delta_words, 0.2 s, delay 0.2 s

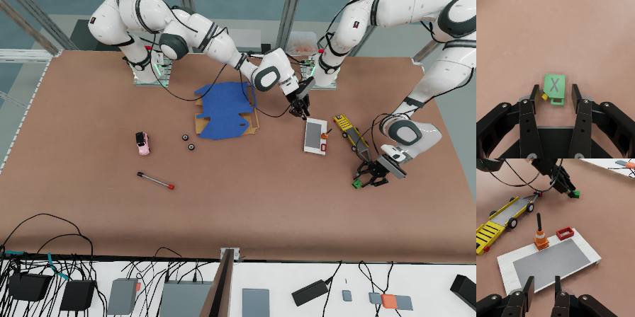R 349 819 503, 59 63 -50, -64 0 -77, 28. L 616 914 183, -54 70 -47, -66 -1 75, 49. Camera 932, 1 95 32, 100 -1 0

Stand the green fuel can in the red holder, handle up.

R right 0 close 1 L right 1 down 4 away 1 tipaway 1 cw 1 tipright 1
